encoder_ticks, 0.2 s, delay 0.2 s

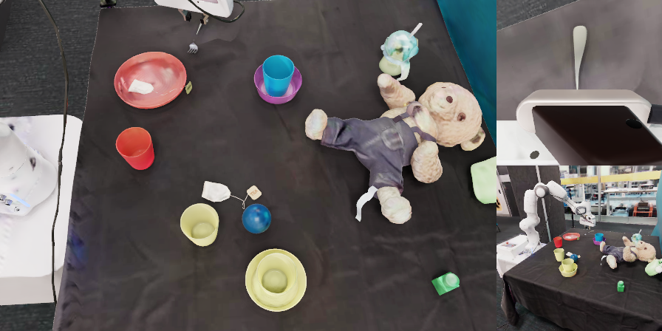R joints 13 15 27 -120 -9 135 17, 452 361 67, 0 1 -100, 95 -30 -1, 31. Camera 542 -483 851, 3 45 -89, 100 -6 0
2190,2217,2350,680,1951,3588,2239,31

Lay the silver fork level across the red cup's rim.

2202,2239,2348,693,1930,3595,2251,32
